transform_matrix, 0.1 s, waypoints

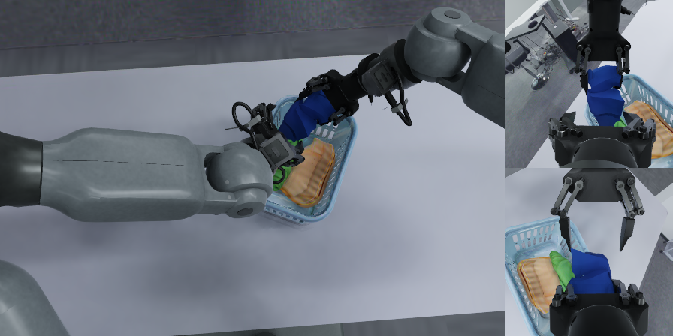R 521 -99 256, 8 53 -84, 73 54 41, 56. L 485 -56 275, 63 -37 -69, -74 -55 -38, 89. Camera 146 36 1025, 32 -2 -95, -6 -100 0
right matrix: -0.676 0.732 0.083 0.521 0.651 0.542 0.532 -0.099 0.344 0.414 -0.843 0.256; gripper: 0.056
left matrix: 0.233 -0.744 0.627 0.485 -0.750 -0.547 -0.371 -0.056 0.619 -0.384 -0.685 0.275; gripper: 0.089

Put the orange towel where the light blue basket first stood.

right matrix: -0.747 0.662 0.059 0.537 0.622 0.665 0.415 -0.161 0.235 0.347 -0.908 0.268; gripper: 0.017
left matrix: 0.504 -0.694 0.514 0.455 -0.630 -0.703 -0.331 -0.059 0.591 -0.157 -0.791 0.259
